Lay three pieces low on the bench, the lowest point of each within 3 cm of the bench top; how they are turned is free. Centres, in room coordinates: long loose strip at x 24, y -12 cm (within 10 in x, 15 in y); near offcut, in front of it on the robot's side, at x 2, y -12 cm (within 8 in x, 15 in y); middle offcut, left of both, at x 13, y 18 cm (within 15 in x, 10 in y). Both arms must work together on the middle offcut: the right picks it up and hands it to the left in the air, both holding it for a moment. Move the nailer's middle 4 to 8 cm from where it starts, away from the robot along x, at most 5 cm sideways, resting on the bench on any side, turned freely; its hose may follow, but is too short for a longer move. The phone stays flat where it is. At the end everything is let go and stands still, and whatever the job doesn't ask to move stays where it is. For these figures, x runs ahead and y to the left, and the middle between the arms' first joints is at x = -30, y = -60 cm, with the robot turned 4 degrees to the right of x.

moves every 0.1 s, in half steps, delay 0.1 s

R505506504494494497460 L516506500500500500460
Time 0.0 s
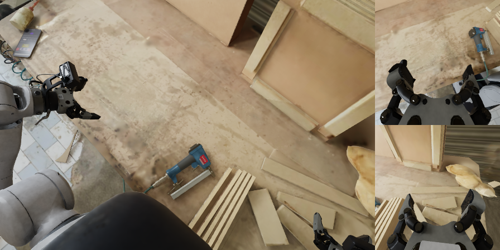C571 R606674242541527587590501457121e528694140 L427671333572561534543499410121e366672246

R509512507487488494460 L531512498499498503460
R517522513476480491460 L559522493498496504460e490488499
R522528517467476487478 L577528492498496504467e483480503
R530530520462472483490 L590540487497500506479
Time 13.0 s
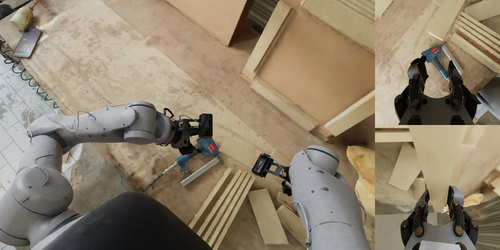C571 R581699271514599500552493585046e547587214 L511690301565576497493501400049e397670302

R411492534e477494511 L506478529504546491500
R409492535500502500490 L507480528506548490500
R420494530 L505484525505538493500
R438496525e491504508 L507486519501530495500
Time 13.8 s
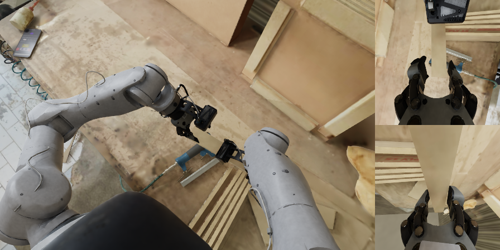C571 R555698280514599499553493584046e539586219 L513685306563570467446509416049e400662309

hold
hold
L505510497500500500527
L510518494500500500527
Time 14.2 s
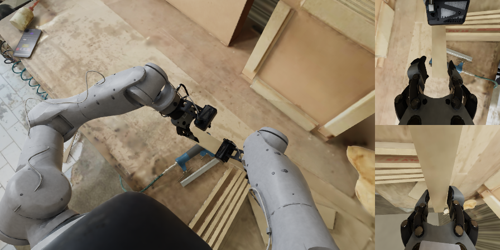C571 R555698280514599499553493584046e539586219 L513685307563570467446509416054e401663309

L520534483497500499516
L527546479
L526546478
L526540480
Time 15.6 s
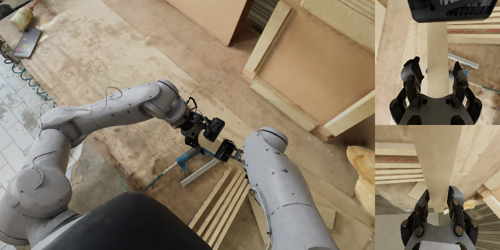C571 R555698280514599499553493584046e539586219 L520697302563570467446509416069e405668307

L500500500500500500460
L500500500500500500460
L500500500500500500460
L500500500500500500460
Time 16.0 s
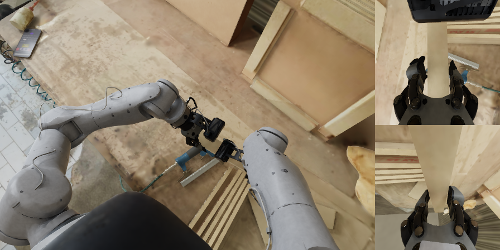C571 R555698280514599499553493584046e539586219 L520697302563570467446508416053e405668307

hold
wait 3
R500500500500502500539
R500500500500502500539
R502500499500500500533
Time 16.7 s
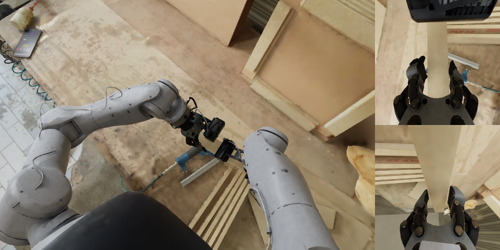C571 R555698280514599499554493584060e539586219 L520697302563570467446508416053e405668307

R502500499500500500514
hold
hold
hold
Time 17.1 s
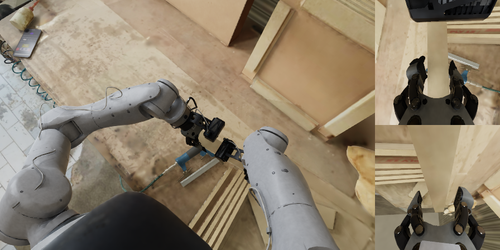C571 R555698280514599499554493584083e540586219 L520697302563570467446508416053e405668307

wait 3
R509490495
R516480488
R532466479501500502500 L483500510
R542458469504500502500e540478449 L465500523
R554464457509504507500e561480427 L436500545e440462505
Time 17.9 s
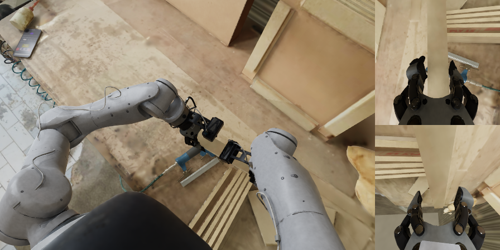C571 R559693277514599500554493584083e542583214 L518697303563570466446508416053e403667307

R551476449513504514500 L418502557e425452502
R553494441515504517500 L403508576502494503490
R553508436517506520500 L400512582501490502490
R552518435518508522500 L398514587501486502490
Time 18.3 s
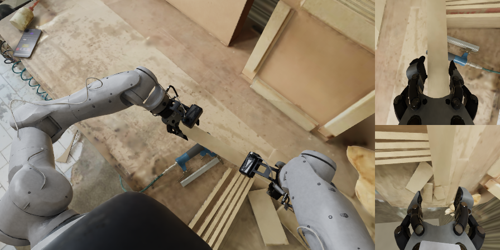C571 R570689267505599509555490583083e555582198 L502698315564570467447509416053e389658306

R552522435519508521500e579540386 L399518589499486503490
R550522436519508521500e573552383 L401520588501486502490
R546522436521508525500 L398522590502484503490
R546524436520508523500 L397524586500486504490
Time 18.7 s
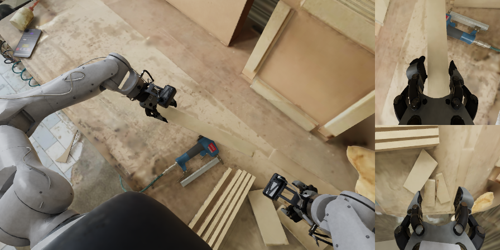C571 R581693255492597522559487579083e569589176 L483700333568569474455510411053e377645304

R549524437519508524500 L398522587500486504490
R550524438519508524500 L399520592500484504490
R554528438519508521500 L400516591500486504490
R550534438518508519500 L400518591500486504490
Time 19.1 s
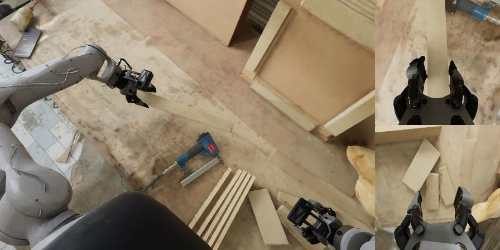C571 R590698243477591536564486576083e576601158 L463705349569569480464509407053e374633305

R549540441516508519500e506552455 L401516593499486503490
R545550446512508516500e507538480 L405528591499488503490
R545558446509506511500 L407540591499488503490
R531558458504504507500 L428554570502490503490
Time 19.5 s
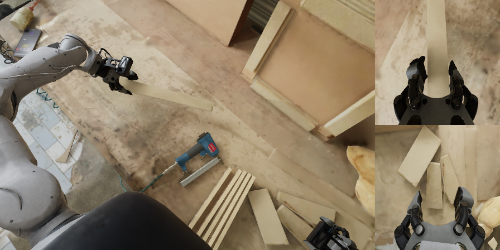C571 R600705232468582547568485572083e578612149 L444710367570570486472508404053e379630309

R521554472 L453564542501494502490
R509536488e508500525 L474556515
R505524493e506492526 L483540507
R503512494 L493518504
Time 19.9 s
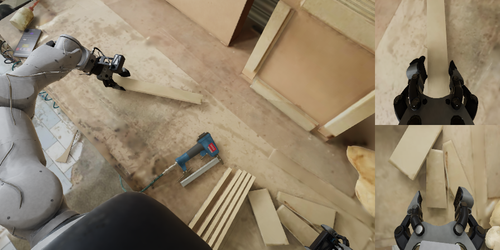C571 R603714227467581549570486570083e579616151 L436720375570570489476509403053e387636314

R502506496 L496508500
hold
hold
hold
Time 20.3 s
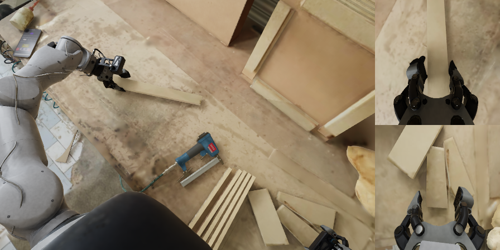C571 R604715227467581548569486571083e579615153 L436722375570570489476509403053e389638314

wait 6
R498508501 L500504500
R498518501 L500508500
R497530502 L501514502
R495540503501498502500 L504520500
R496540500 L503522498
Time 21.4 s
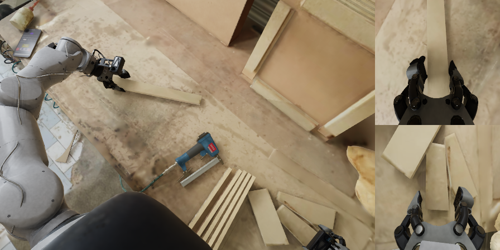C571 R603720227467581549569486571083e580617155 L435724375570570489476509403053e390639314

R499538498 L502520499
R498526501 L500514500
R498516501 L499510498
R499506503 L499508498
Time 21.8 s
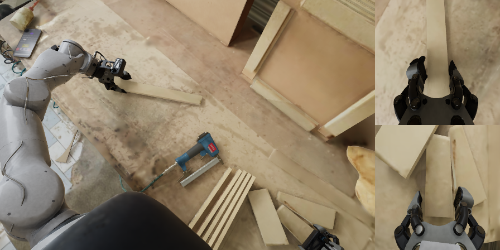C571 R603726227467581548569486571083e581620158 L436726375571570489476509403053e392642315

L499506498
R499498503
R499498503
Re500494507
hold
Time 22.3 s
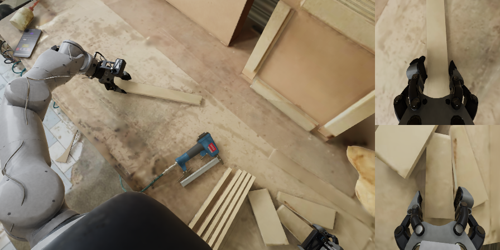C571 R603727227467581548569486571083e582620159 L435727375571570489476509403053e392642315

hold
hold
hold
R501498502500500500460 L502500499500500500526
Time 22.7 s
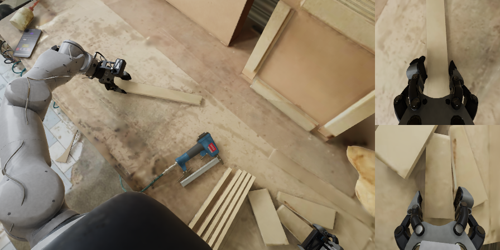C571 R603727227467581548569486571083e582620160 L435727375570570489476509403053e392642315

R500498500500500500460 L500500500500500500526
R500500500500500500460 L500498500500500500522
R500500500500500500460 L500498500500500500506
R500500500500500500460
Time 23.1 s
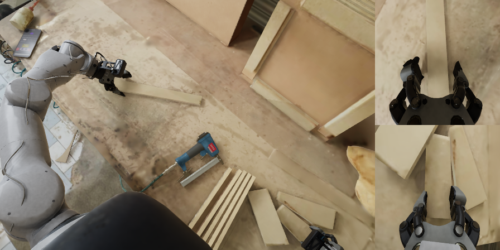C571 R603727227467581548569486571054e582620160 L435727375570571489476509403077e392642315

R500500500500500500460
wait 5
R505480497 L501480502
R509460492 L503460501
R515422498 L515428489501502497500
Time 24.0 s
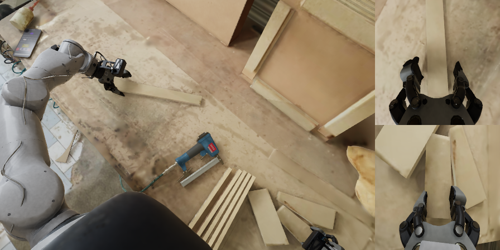C571 R603724226466581548569487571054e581618158 L435725375570571488476508403078e390639314

R514396504 L527408475500504496500
R502380524 L552400458500508493500
R486378536503498498490 L567406444499510491500
R448414561503494498490 L574422429498512492500
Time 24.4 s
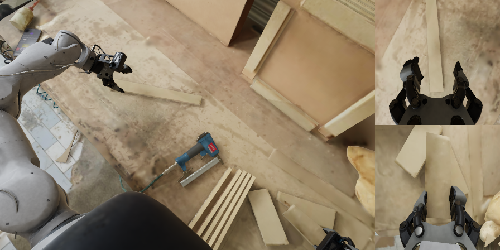C571 R604705228466581547569488571054e578610153 L442708368571569486473508404078e380629310

R418452578502492496490e485440534 L576426421499512494500
R395482582500490500490e488446555 L591434410498514492500
R398496579497490499490 L601440399497516490500e475488477
R394502581498488501490 L603454398498516489500
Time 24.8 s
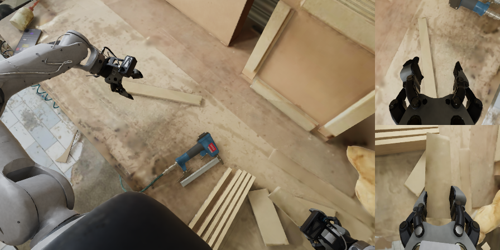C571 R588696243465581547566486573054e575600158 L456697354571567479466507406078e376621306

R392502582500488500490 L593472409498514492500
R391504580499490498490 L587484412497512495500
R391504580498490501490 L586488410498514497500
R391502580498488501490e496502572 L586492406497514495500
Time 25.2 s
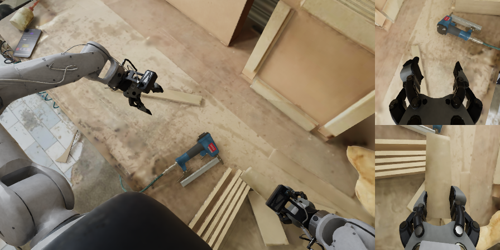C571 R567696260463581546562486577054e574595172 L476691335573562472458508410078e376619306

R394504581499488498490e496510572 L584494407497514495500e535484524
R391502583501490502490 L584494407498514497500e541488527
R390502581500490500490 L587492407497512495500
R409504570499490498490 L571494419496512498500
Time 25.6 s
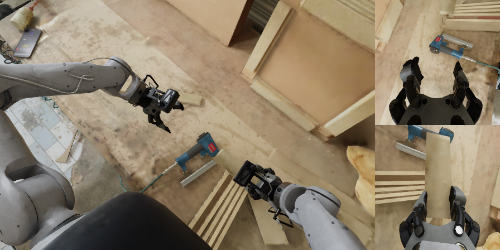C571 R546696277460581543558486580054e572596187 L494689317573559465451509413078e384615311

R425502558500492500490e488518558 L556496433497510499500
R453502539e497520534 L539498456499506498500e530500515
R467500526501496502490 L524500470e517506509
R485500514 L512500488
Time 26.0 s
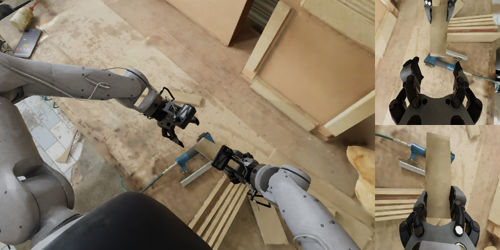C571 R533697287458581541554486583054e569598198 L504688305572557460447508416078e392612315

R494498506 L504500495
hold
hold
L509506495
L514510492
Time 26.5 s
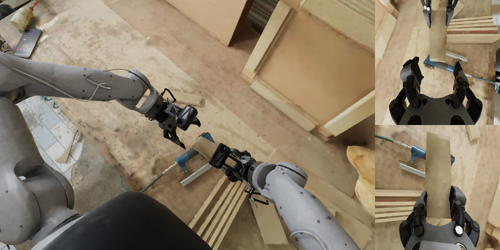C571 R532697288458581541554486583054e568598199 L505688304572557460446508416078e393612316

L521516485
L529522483
L532528476
L536532474
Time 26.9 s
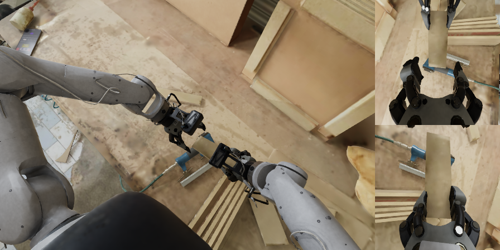C571 R532697288458581541554486583054e568598199 L510691301572557460447509416078e399612318

L531528477
L525522483e529518511
L517514490e516516507
L512510493
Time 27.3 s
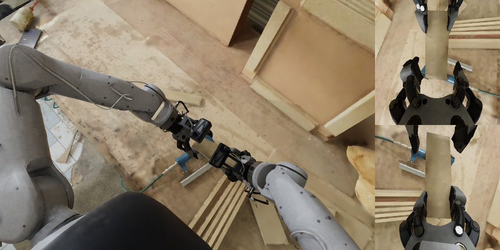C571 R532697288458581541554486583054e568598199 L516696298572557460446508416078e406614320

L505506497
hold
hold
hold
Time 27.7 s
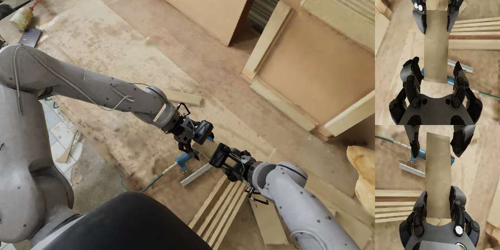C571 R532697288458581541554486583054e568598199 L517697297572557460446508416078e407615320

L503500501500500500460
L503500501500502500460
L501500502500502500460
L500500500500500500460
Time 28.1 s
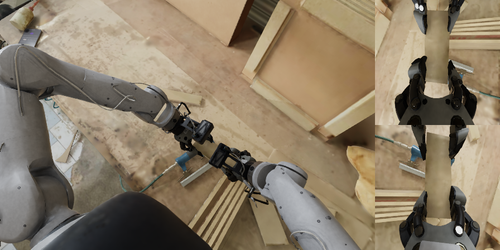C571 R532697288458581541553486583054e568598199 L517697297572557460446508416042e408615321

L498500497500500500462
L498500497500500500462
L498500497500502500462
hold
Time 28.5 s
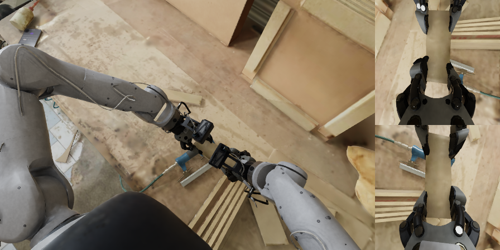C571 R531697288458581541553486583054e568598199 L517697298572557460446509416039e408615321

hold
L498500497
L498500497
L498500497
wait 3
R500500500500500500540
R500500500500500500540
R500500500500500500539
R499502498500500500519 L503500505
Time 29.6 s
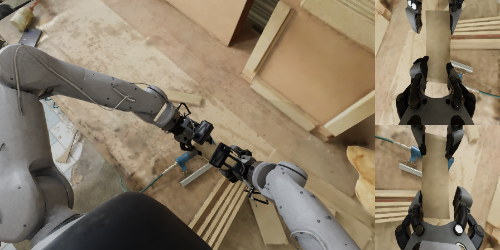C571 R532697288458581541554486583085e568598199 L517697296571557459445508417039e408615321

R499502498500500500506 L502500503
L502500503
R498502497 L502500503
R498502497
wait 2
R508490493
R516478488
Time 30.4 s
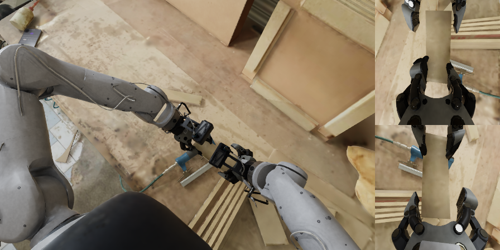C571 R532696288458581541554486583098e569598198 L517697297571557459445509417039e407615320

R535464477499504498500 L484500512
R547456465497508499500 L465500523
R557468448496520500500 L438500545500494500490
R563484438495530499500e522494411 L422500560500488500490
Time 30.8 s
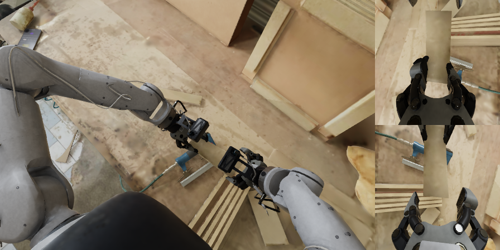C571 R539690282460582541557487581098e570594190 L512697300571557459446508417039e402616319

R556506430492534498500e523504412 L408500572499478498490e383536455
R548516432493536500500 L404500577499470498490e374546439
R545524430491536501500 L403502584499460498490
R545524430491538501500 L405500583499454498490
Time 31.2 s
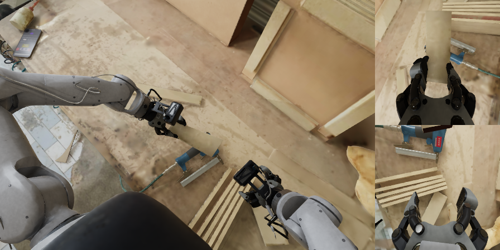C571 R551692268472585545575490565098e573594174 L493698315577557472461508408039e381622309

R547526431491538501500 L405500583502450499490
R546528429491536501500e509526428 L408502584501448497490
R546536432490536499500e510534429 L408500584501448497490
R542540434493536500500 L405500583499448498490e454502430
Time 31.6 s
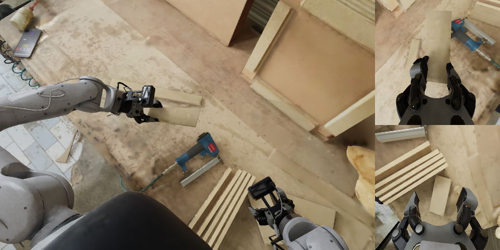C571 R561698254485588545590493543098e574597161 L473700333582558501496509400039e363630292

R540550437494530501500 L402502578499450498490e466488441
R539558440494526501500 L395510573501452502490
R529558455496516500500 L392510573500452500490
R517554469497508502500 L394508572500452500490
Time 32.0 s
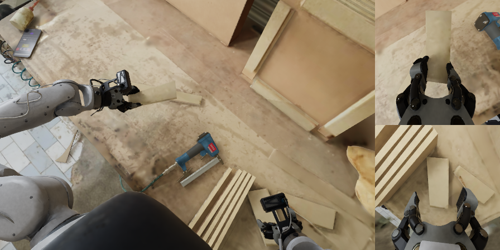C571 R570708242495590543597494524098e575603153 L453701349576557531532509406039e355630279

R510540482e509528492 L392508573500454500490e488484468
R507528489e508524493 L392506568500456500490e492478479
R503512498 L385510565499456503490
R503502501 L386510562500456500490
